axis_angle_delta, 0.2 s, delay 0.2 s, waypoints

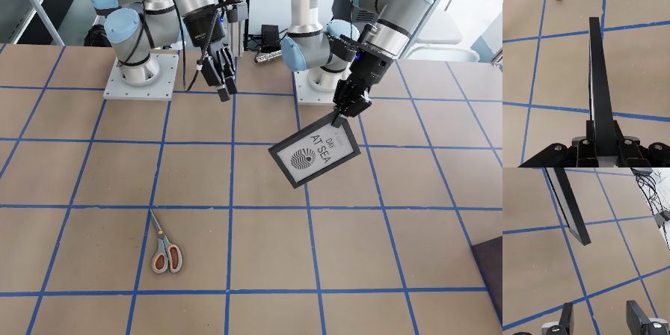R 399 -9 330, 51 34 -79, 86 -30 43, 50. L 434 253 283, 42 -34 -84, -91 -10 -41, 16. Camera 869 11 802, -50 5 -87, 1 100 5

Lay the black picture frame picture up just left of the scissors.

right position: -1.5 4.8 -3.0; rotation: -0.09 -0.55 0.83 14.7; gripper: 5.0
left position: -3.0 -10.2 0.0; rotation: -0.03 -0.59 -0.81 16.0; gripper: 0.0
